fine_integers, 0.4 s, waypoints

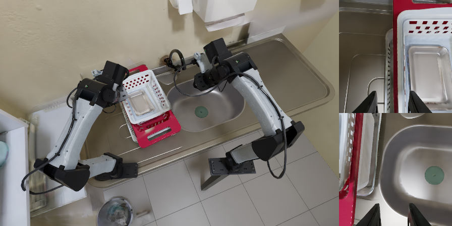R 282 -114 283, 38 35 -86, 48 -87 -14, 27. L 249 229 275, 54 16 -83, 38 -92 6, 29. Camera -176 10 904, 47 0 -88, -4 -100 -2
28249,-11372,28328,-27222,-6500,-6750,2733,24942,22902,27536,-28928,-6012,-9021,2928

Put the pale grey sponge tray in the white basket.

28160,-11416,28414,-27289,-6482,-6810,2800,23073,25985,27936,-30402,-4507,-8983,2968
